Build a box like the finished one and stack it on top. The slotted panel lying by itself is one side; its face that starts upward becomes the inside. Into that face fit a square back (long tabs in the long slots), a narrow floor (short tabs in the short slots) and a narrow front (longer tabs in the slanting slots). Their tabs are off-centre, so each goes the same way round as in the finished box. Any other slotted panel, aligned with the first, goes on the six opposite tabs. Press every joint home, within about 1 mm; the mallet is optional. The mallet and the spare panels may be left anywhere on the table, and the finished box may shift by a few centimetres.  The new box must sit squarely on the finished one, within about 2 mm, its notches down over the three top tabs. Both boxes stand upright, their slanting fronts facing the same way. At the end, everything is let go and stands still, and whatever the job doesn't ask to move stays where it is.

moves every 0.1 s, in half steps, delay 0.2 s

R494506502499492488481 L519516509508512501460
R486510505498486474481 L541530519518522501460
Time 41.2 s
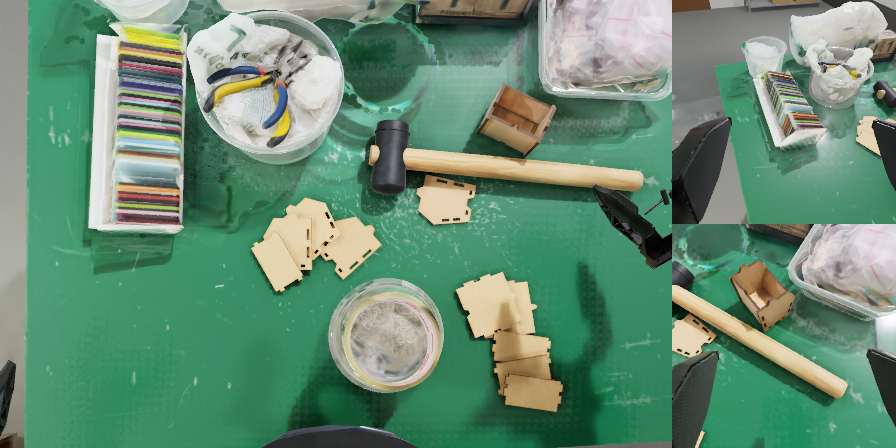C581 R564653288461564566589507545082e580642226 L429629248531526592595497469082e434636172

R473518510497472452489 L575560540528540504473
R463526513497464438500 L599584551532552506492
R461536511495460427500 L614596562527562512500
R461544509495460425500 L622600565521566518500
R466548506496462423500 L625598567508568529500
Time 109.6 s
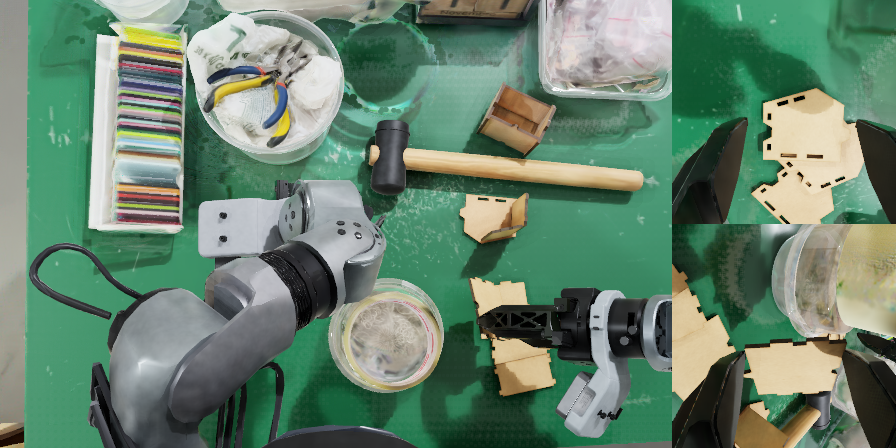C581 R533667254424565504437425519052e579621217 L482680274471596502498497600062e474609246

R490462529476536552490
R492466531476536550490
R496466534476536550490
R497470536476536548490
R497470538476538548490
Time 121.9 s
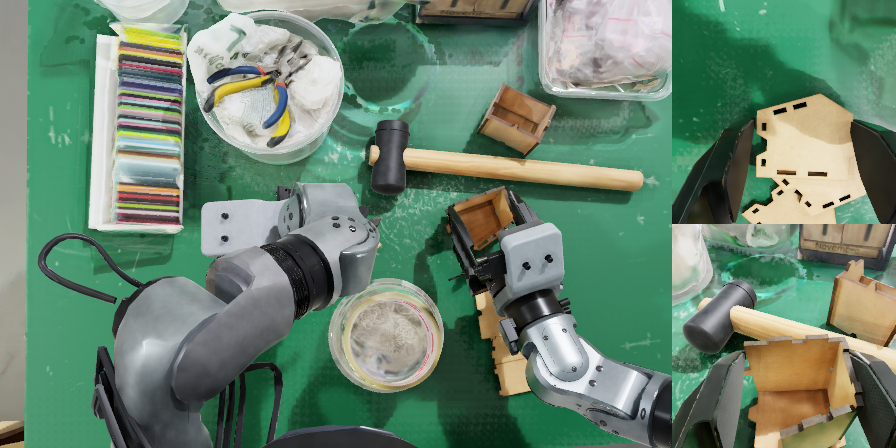C581 R532673285463532587593504537052e579629228 L482685274473596503499497600054e474613249

R474498494500436498490 L500502500500500500485
R476496494502436500490
R478494496504438500490
R480492499504440500490
R486490501506448500490
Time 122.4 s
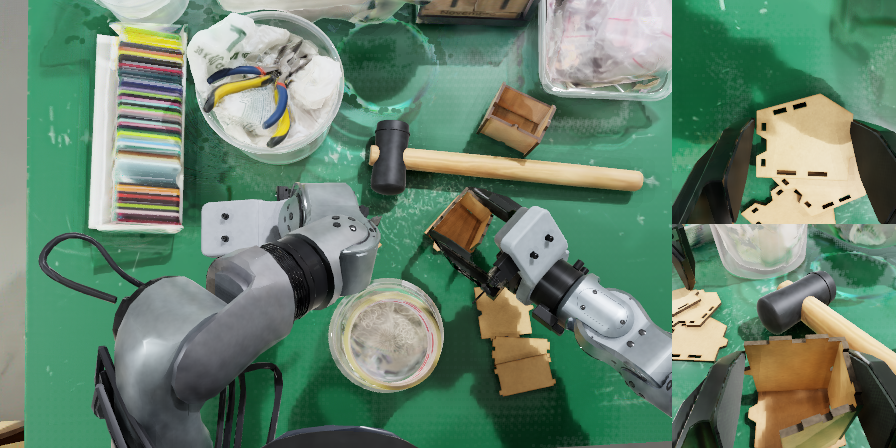C581 R525674282426534558563505578052e579628227 L482685274473596503498497600054e474613249

R490490501504456502490e494522522
R494492504504468502490e497522516
R496494506504478500490
R497496508504488498490
R502498506504494500490
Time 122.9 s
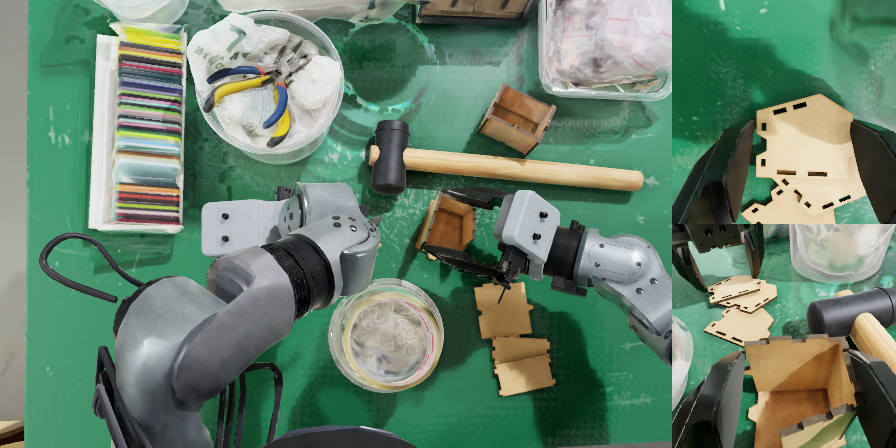C581 R521675280409532528531506595052e577632233 L482685274473596503498497600054e474613249

R504500506
R504502506
R504502506
R506502506
R506502506
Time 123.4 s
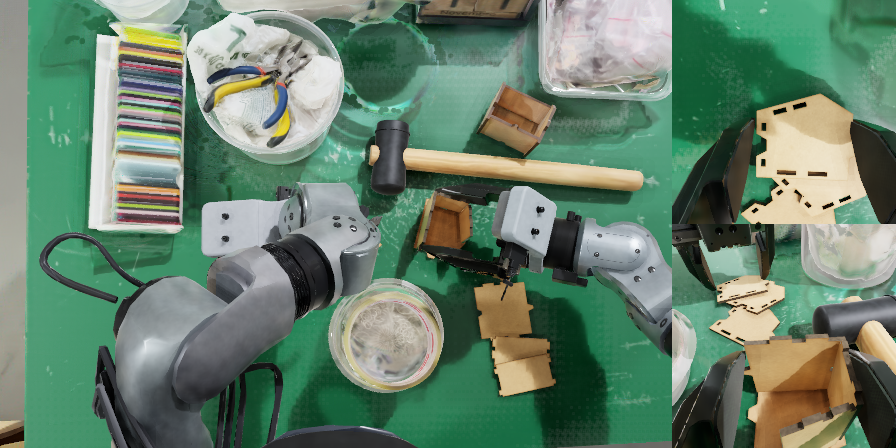C581 R520675280408531523526505597052e576633234 L482685274473596503498497600054e474613249

R506502506
R506502506
R506502506
R504502504
R504502504
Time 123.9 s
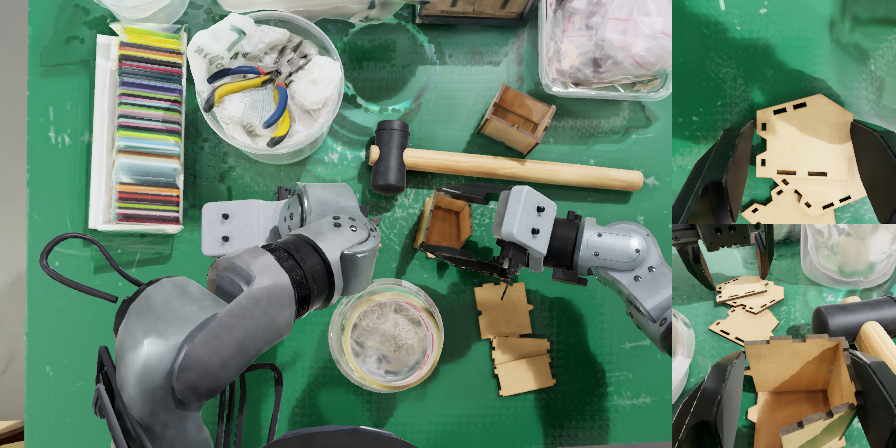C581 R520675281408531523526504597052e576633234 L482685274473596503498497600054e474613249

hold
hold
hold
hold
R500500500500500500514
R500500498500500500510
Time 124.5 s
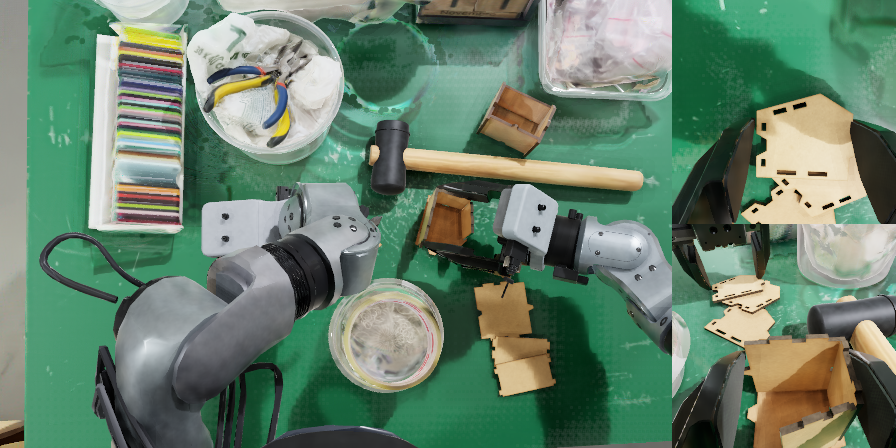C581 R520675281408531524526504596052e576633234 L482685274473596503498497600054e474613249

R498498498500498500507
R492488497504496504500
R494488500504496502500
R494488500
R498486500 L500488498
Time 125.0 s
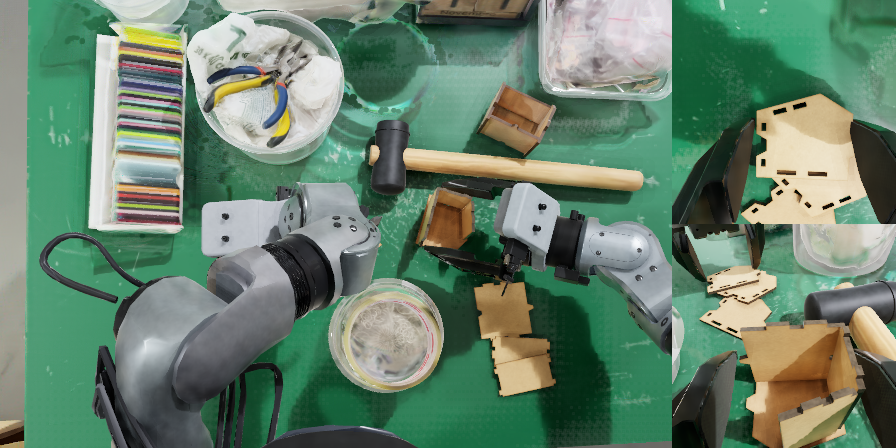C581 R521676281409533525528505596061e577633234 L482685274473596503498497600054e474612249

R502482500 L500474498
R504474498 L504458500502494494490
R506468498 L508448507507486488490
R508466499 L521448510514468471490
R510468499498502502500 L539454509517450455490
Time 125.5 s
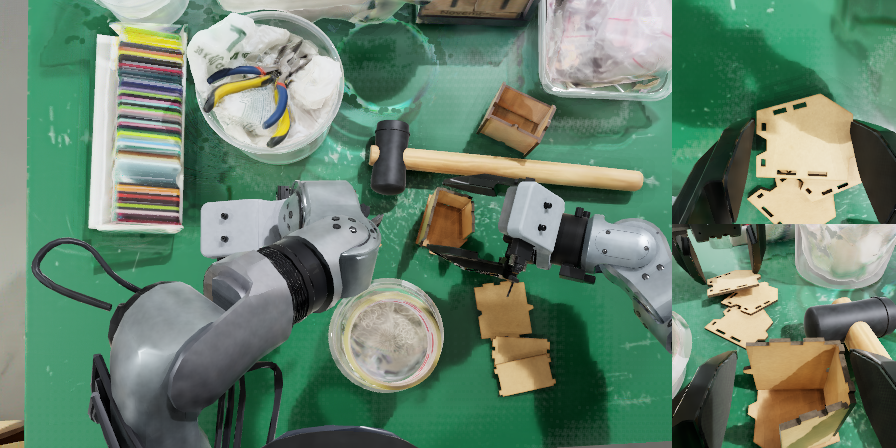C581 R522672281409533524527503596061e577632233 L483681274475597502497497600054e473611247

R516470499500506500500 L547456511522440445490
R524470500500508500500 L554460508520438443490
R540476499502512498500 L556460504516434445490
R552482500502516498500 L558462502512434447490
R566490499502522498500 L560462502505430452490
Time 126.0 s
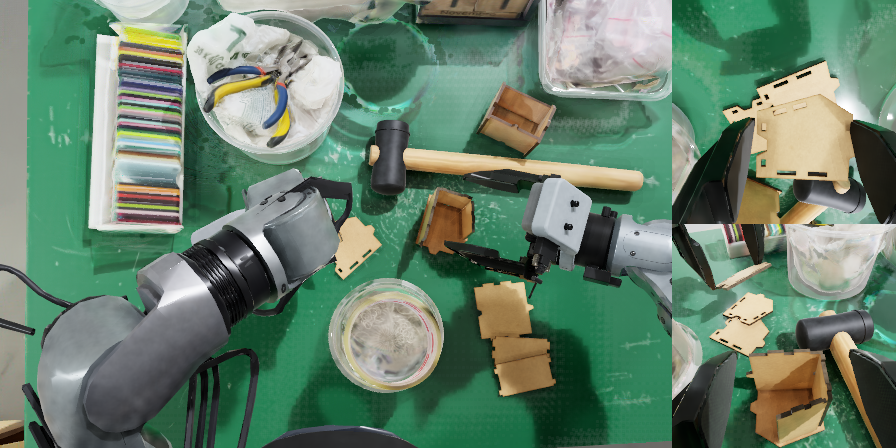C581 R526666281410533528530502595061e578627228 L489674277505599512457492590054e464607245

R576496500500526498500 L556462502501426456490
R598502497500536496500 L552466498493428463490e489492489
R620502499501546492500 L546466497488432469490e492496493
R600502497500540494500 L542468495484440475490
R570502497498528496500 L542468495483446479490
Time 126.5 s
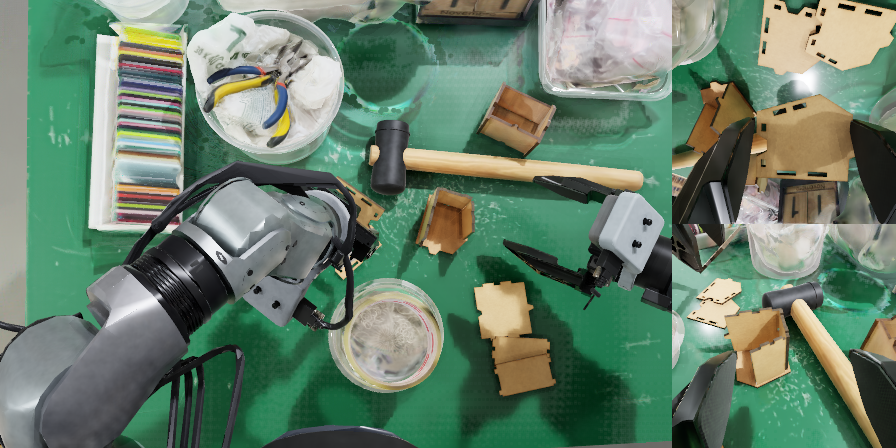C581 R543664281418535545548499588061e579624220 L500668278524594523417508555054e460604242

R534504498498514498500 L542470497477442482490
R520504499498508498500 L544470499471438482490
R510506501 L550470500465432481490e521508512
R510506501 L550470500461428481490e519514515
R508506501 L554474496457426481490
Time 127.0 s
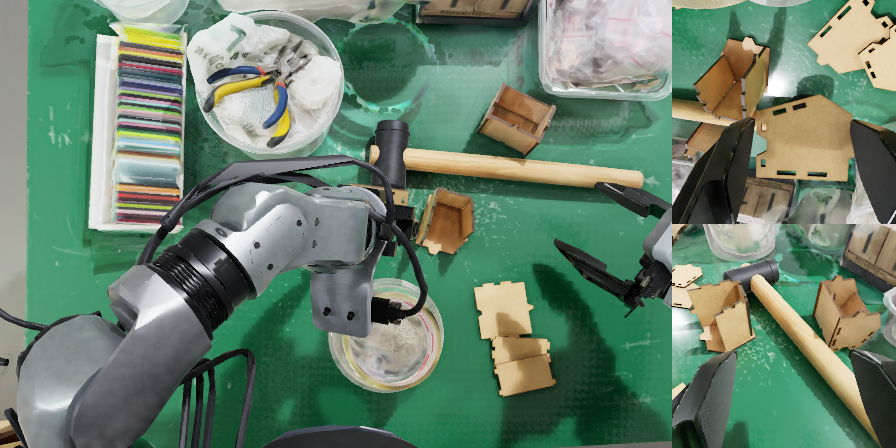C581 R553663280427537557560497580061e579621215 L507664277524595519403522512054e464604242

R504504500 L557474494457426483490
L554480498457424483490
L552482500457424483490
L550484502457424485490
L550486504457424485490
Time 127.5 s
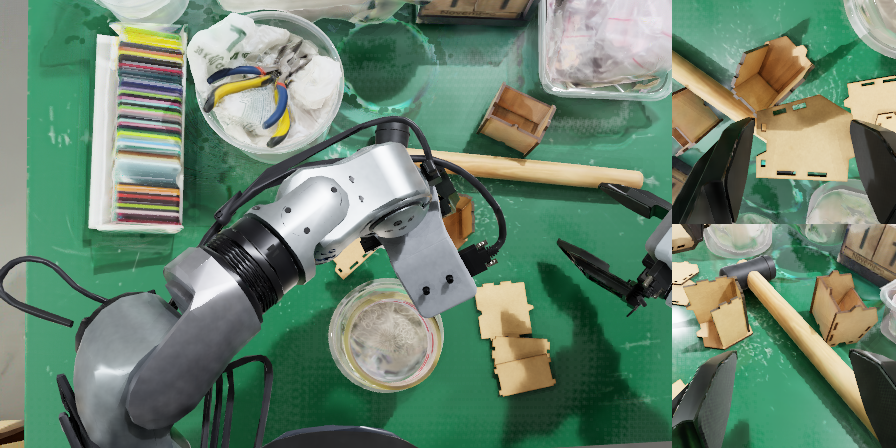C581 R554664280427538557561498579061e579621215 L517663277525597503415523452054e471608246

L550490506459424483490e533532514
L547492509461424483490e531534514
L539498509471440486490
L532504506479456488490
L518502505491478489490
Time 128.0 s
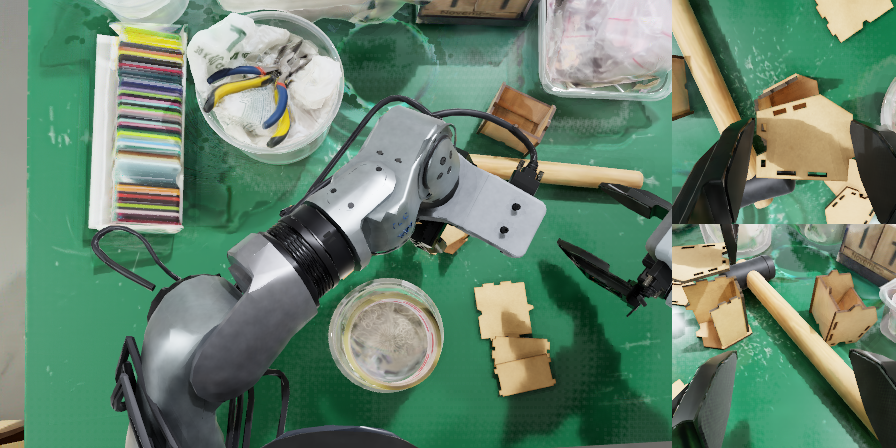C581 R554664280428538558561498579061e579621215 L525665278533594488456504410054e478615249

L512498505499490492490
L510490505502498494490
L508488503
L508486503
L506486502
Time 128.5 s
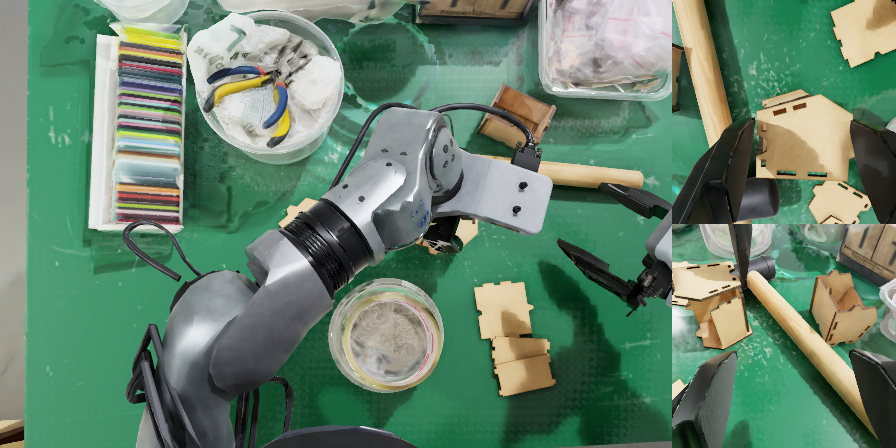C581 R554664280428538558561498579061e579621215 L528668279537592486470498405054e480618250

L506486502
L506486502
L506486502
L504490502
L504494502
hold
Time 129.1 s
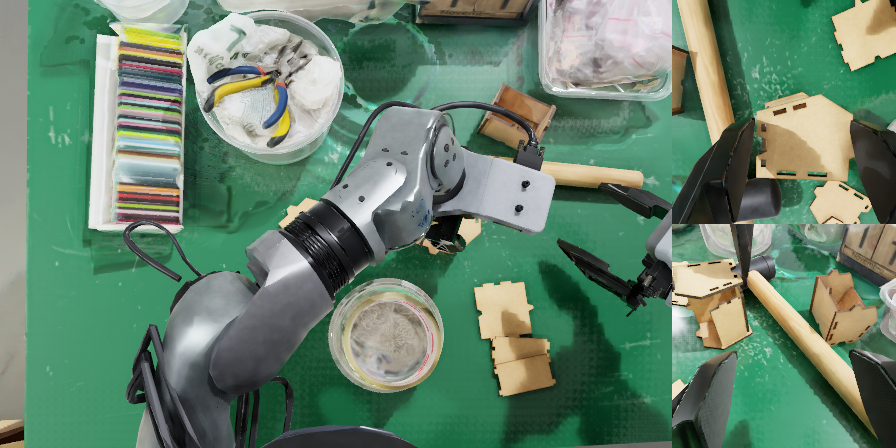C581 R554664280428538558561498579061e579621215 L528667279538591487470499405054e481618250

hold
hold
hold
L500488498
L500476500
L494470498508510495490
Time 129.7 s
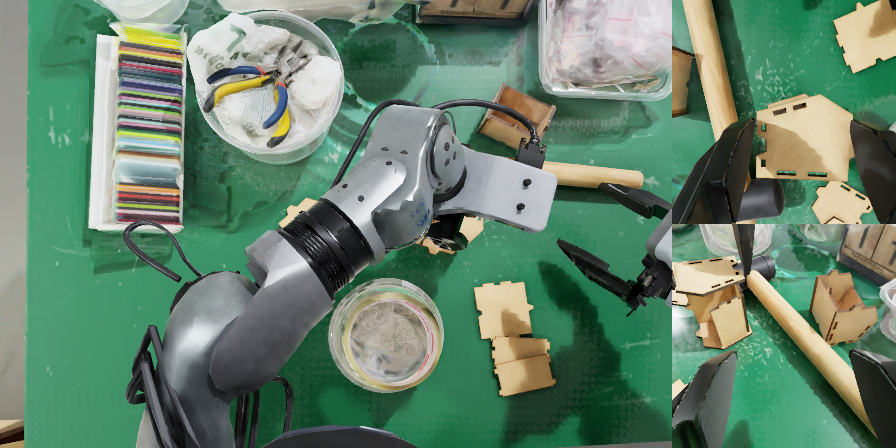C581 R554664280428538558561498579061e579621215 L529666279539591488470500405054e480617250

L486472499515520487490
L496496504506510496490
L509522509493494512490
L513532511491486513490
L497528516495484508490
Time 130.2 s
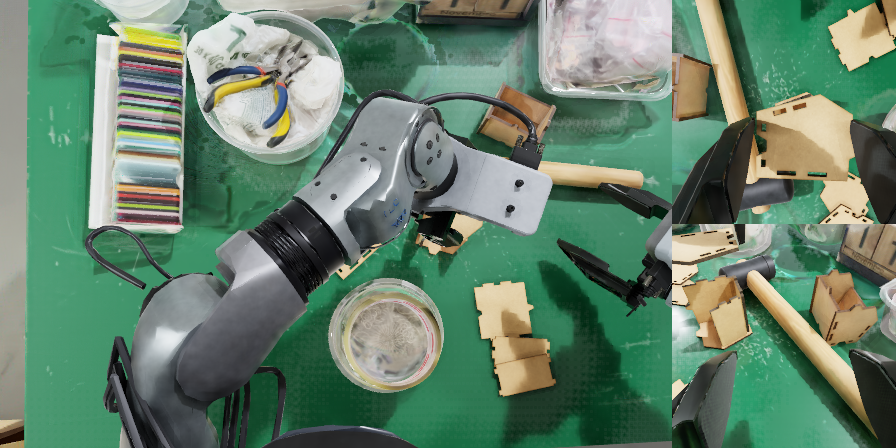C581 R554664280428538558561498579061e579621215 L528662279542590488464505407054e477615249

L491520511500490504490
L494518506500496504490
L494512502
L494510502
L494508502
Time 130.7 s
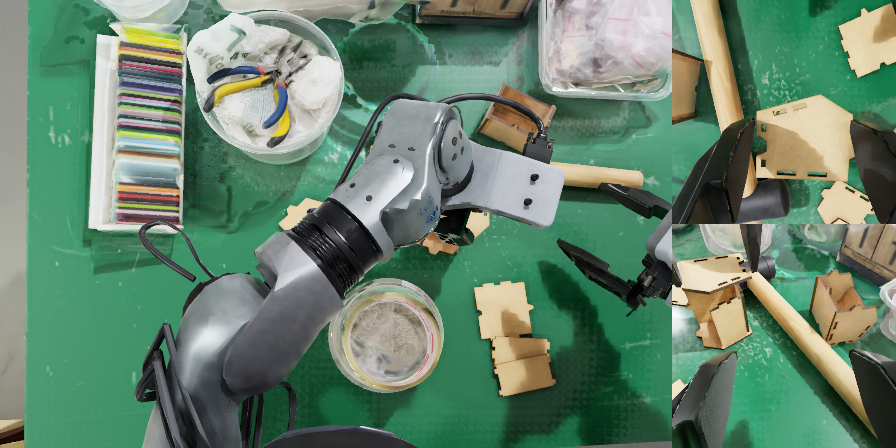C581 R554664280428538558561498579061e579621215 L530666280539591488470500405054e482619250

L494508502
L496508502
L496504504
L498502504
hold
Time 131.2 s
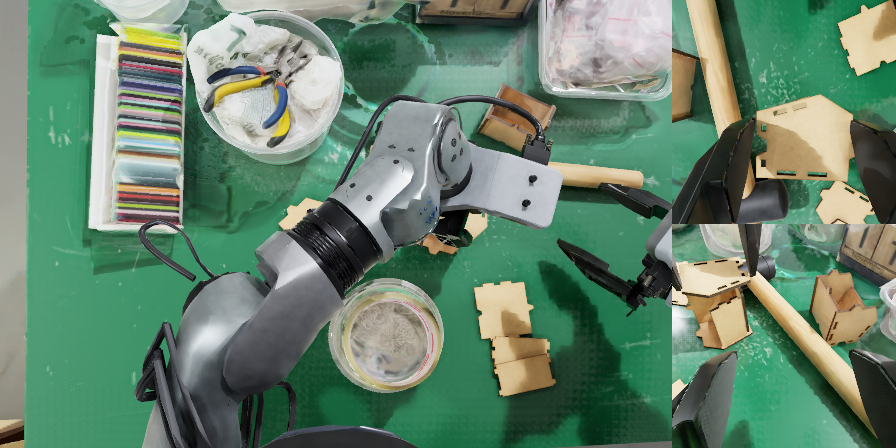C581 R554664280428538558561498579061e579621215 L529667280539591487470500405054e482619250

hold
hold
hold
L496502498502498500490
L492504495
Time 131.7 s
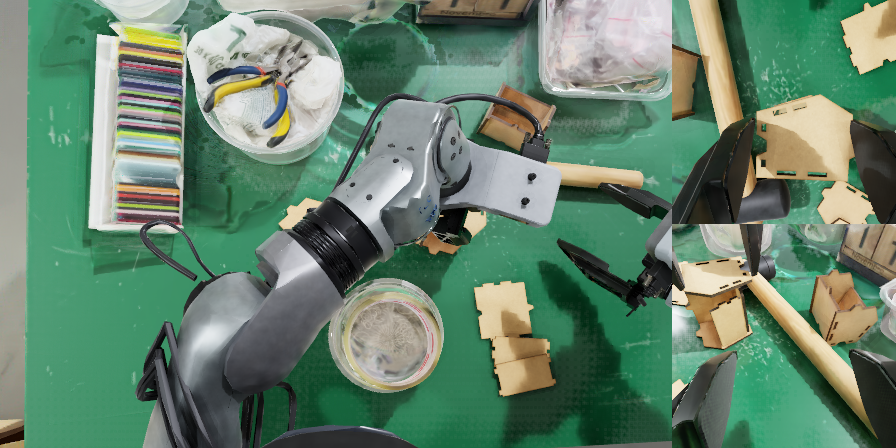C581 R554664280428538558561498579061e579621215 L529667280539591488470500404054e482619250

L493504491502496500490
L497504490
L501504490
L504506494
L506504496
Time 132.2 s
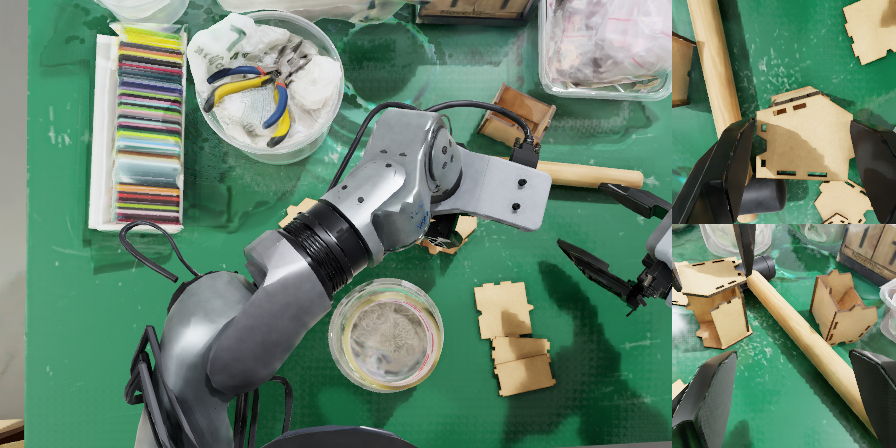C581 R554664280428538558561498579061e579621215 L527668280537592490472501404054e480618250

L506506496
L504504496
L504504494
L504502494
L504500496
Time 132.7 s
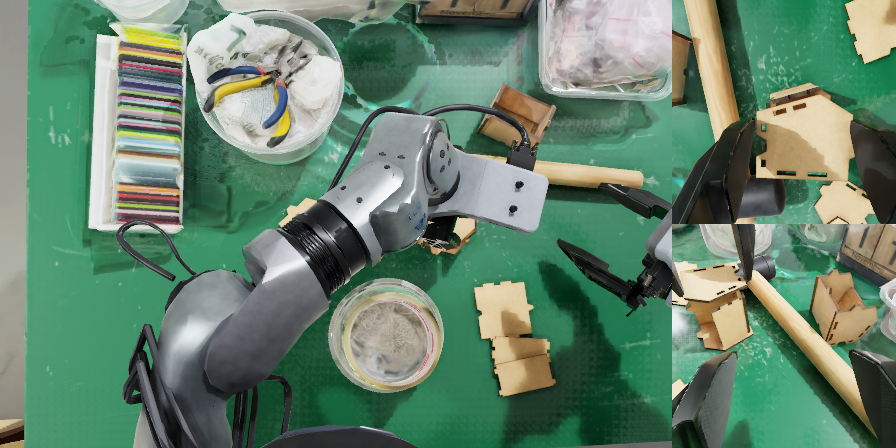C581 R554664280428538558561498579061e579621215 L527670280537592491472502404054e480618250

L504498496
L504498496
L504498496
L504498498
hold
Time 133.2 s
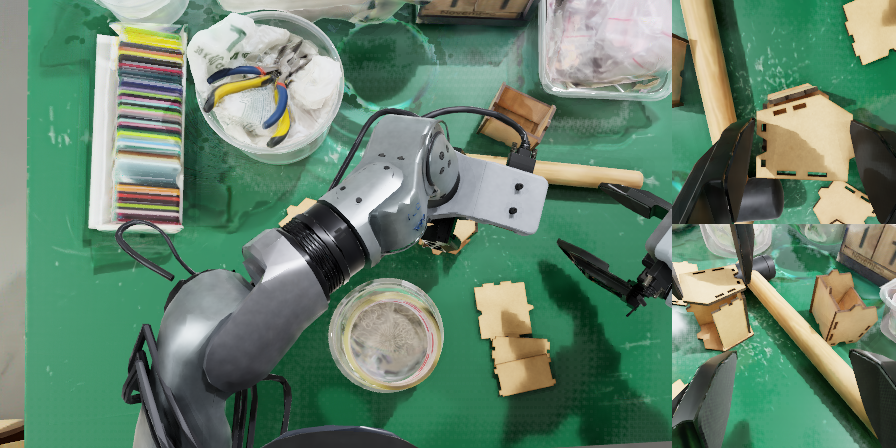C581 R554664280428538558561498579061e579621215 L527670280538592490472501404054e480618250

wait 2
L502500498502500500490
L502500498
L504500498502498500490
L504496502
L506498500
L506496500502496500490
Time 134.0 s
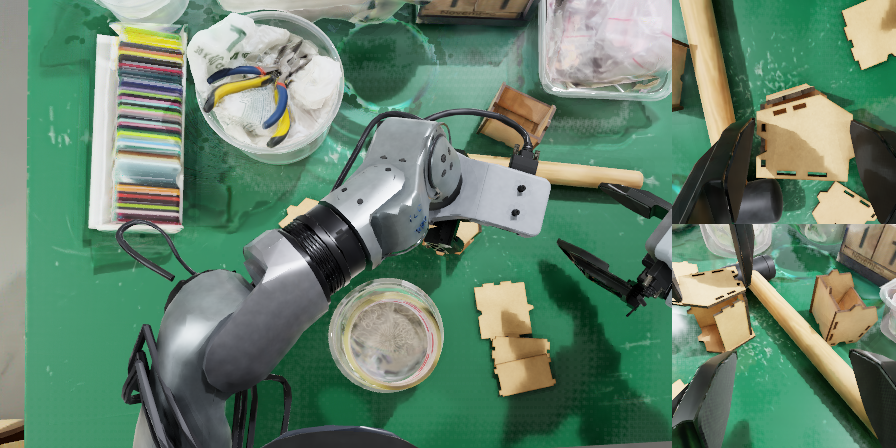C581 R554664280428538558561498579061e579621215 L528670279539592491473502404054e480618250

L506498500
L504498500
L504500500
L502500502
hold
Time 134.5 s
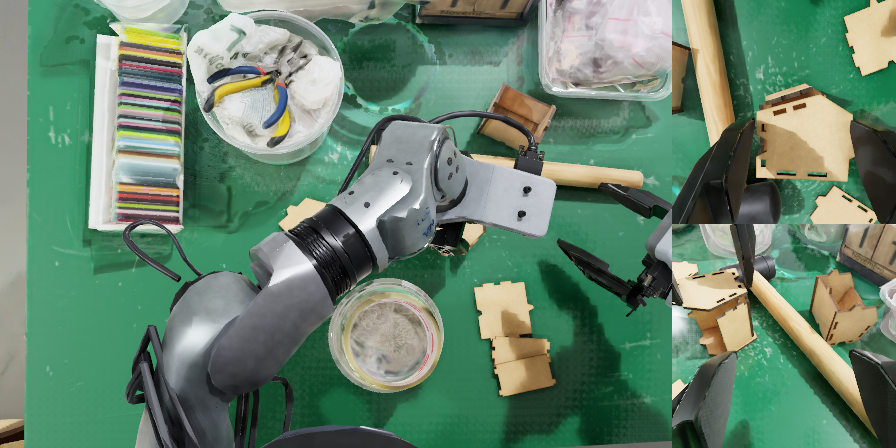C581 R554664280428538558561498579061e579621215 L529670279539592491474502403054e480618250

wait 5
L500498500
L500492500
L500488500
L500484500
L500486498
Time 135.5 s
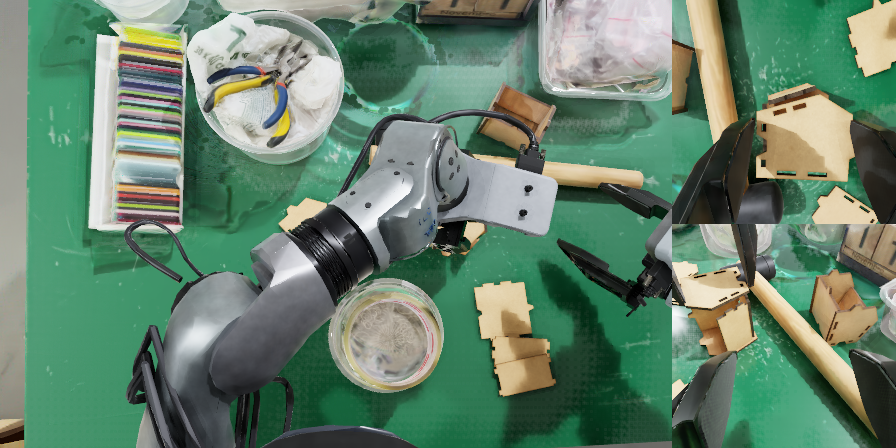C581 R554664280428538558561498579061e579621215 L529669279539592493475503403054e481618250

L498488500
L502492498498498500490
L506496500498496500490
L508498501500494500490
L508498501500494500490
